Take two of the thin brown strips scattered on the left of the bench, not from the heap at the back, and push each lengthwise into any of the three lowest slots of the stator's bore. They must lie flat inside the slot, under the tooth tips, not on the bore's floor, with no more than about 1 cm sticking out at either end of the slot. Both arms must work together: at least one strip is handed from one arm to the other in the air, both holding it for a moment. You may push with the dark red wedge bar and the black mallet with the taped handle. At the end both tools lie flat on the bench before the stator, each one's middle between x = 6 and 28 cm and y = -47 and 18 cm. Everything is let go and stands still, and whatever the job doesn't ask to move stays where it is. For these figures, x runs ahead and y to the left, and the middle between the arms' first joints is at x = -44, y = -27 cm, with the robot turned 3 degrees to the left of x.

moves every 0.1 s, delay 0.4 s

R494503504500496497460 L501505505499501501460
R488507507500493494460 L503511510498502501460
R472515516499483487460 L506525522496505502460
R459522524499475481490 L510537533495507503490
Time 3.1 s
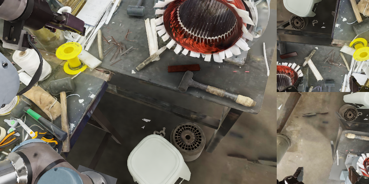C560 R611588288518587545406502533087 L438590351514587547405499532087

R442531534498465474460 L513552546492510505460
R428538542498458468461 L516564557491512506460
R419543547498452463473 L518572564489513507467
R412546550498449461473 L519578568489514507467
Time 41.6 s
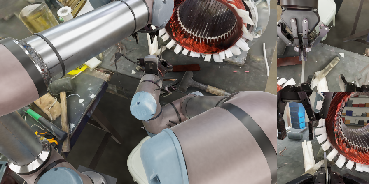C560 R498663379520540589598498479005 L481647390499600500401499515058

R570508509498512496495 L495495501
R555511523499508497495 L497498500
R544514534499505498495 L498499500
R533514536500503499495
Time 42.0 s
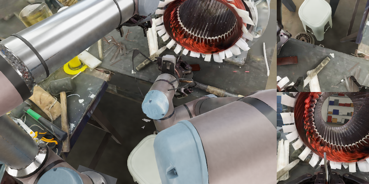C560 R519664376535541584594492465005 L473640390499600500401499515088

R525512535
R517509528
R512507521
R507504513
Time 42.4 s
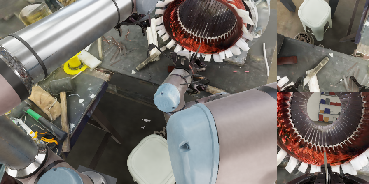C560 R533666380542541581590489458005 L472639390499600500401499515088

R504502508
R503501504
R501500502
hold
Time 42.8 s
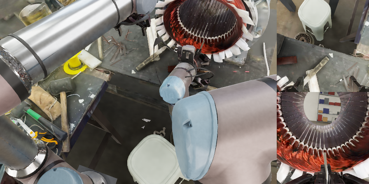C560 R538669387543541580590489457005 L472639390500600500401500515088

hold
hold
R501500501
R501501502
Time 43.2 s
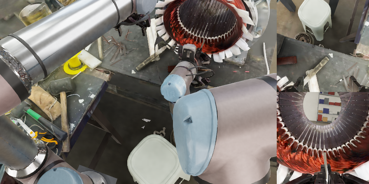C560 R539669388543541580590489457005 L472639390499600500401499515088

R502502504499500500495
R503503505
R503502506498500501495
R503502506
R503501507
R503500507
R503499507499500501495
R503500506
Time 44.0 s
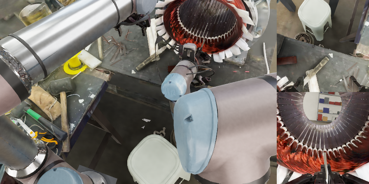C560 R539670389543542580590489457005 L472639390499600500401499515088

R503500506498500501495
R503500506
R503499505
R503498505
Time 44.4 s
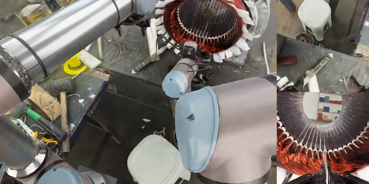C560 R540670391543543579590489457005 L472639390499600500401499515088

R502497504
R501497502
R501497501
R500497501
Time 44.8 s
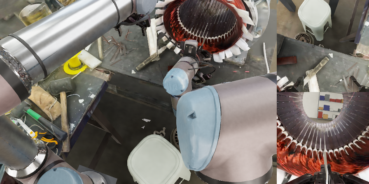C560 R541671392543545579590489458005 L472639390499600500401499515088

R500497501
R500497501
R500497500
R500498500
R500498500
R500498500
R500498500
R500498500
R500498500
R502498504
R504499507
R506499512
R507500515
R507502516
R507503516
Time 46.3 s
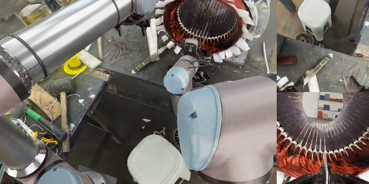C560 R541670393543545579590489458005 L472639390499600500401499515088

R506503512499500500514
R505503508499500500509
R502504501499501500509
R499505494499501500509
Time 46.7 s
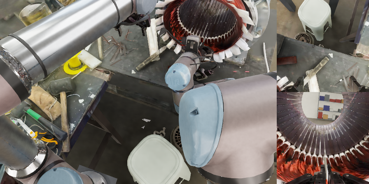C560 R543669397542544579590490458005 L472639390499600500401499515088

R494509486499500500500
R491511479
R491509479
R492507481
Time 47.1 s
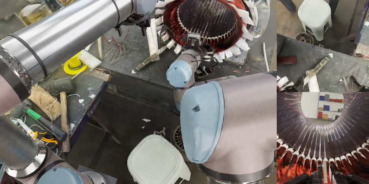C560 R544669399543545579590490457014 L472639390499600500401499515088

R494505486500499500486
R496504491500499500486
R498502495500499500486
R499502498
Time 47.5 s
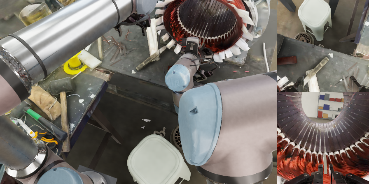C560 R542671395543545579590489457014 L472639390499600500401499515088

R501501502
R502500506
R505499511
R506497515
